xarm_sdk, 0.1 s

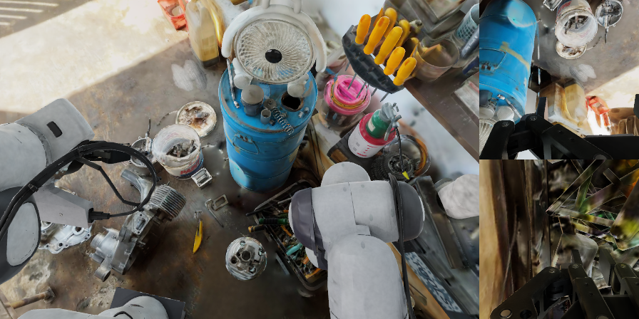R 427 -248 104, 7 -15 -99, -67 72 -16, 25. L 351 314 743, 49 0 -87, -3 100 -2, 88. Camera 162 1 1286, 36 9 -93, 20 -98 -1
right.set_servo_cartesian([427.2, -247.7, 103.9, -170.8, -3.0, -137.4])
right.set_gripper_position(238)
left.set_servo_cartesian([351.0, 313.9, 743.3, -178.9, 29.1, -177.9])
left.set_gripper_position(845)

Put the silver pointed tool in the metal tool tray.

right.set_servo_cartesian([422.0, -248.7, 137.7, -171.7, -3.2, -136.9])
right.set_gripper_position(233)
left.set_servo_cartesian([377.1, 307.1, 739.2, -178.7, 26.7, -175.2])
